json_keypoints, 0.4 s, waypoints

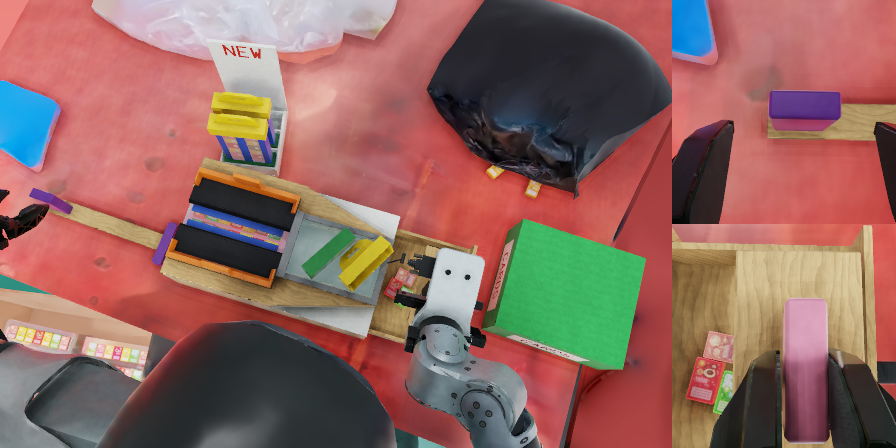R 254 -73 103, 59 11 -80, 19 -98 1, 14. L 107 456 92, 63 9 -77, 14 -99 0, 53. Camera 115 -1 788, 22 11 -97, 46 -89 0
{"right": {"points": [183.0, -86.6, 198.7, 251.1, -56.9, 102.9, 257.6, -90.0, 103.3]}, "left": {"points": [31.1, 445.4, 183.9, 112.3, 419.8, 91.8, 101.9, 492.1, 91.5]}}

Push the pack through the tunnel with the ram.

{"right": {"points": [182.9, -89.8, 184.6, 251.8, -66.5, 88.7, 255.6, -86.1, 88.8]}, "left": {"points": [47.3, 445.4, 157.0, 128.2, 419.2, 64.5, 117.1, 492.4, 63.8]}}
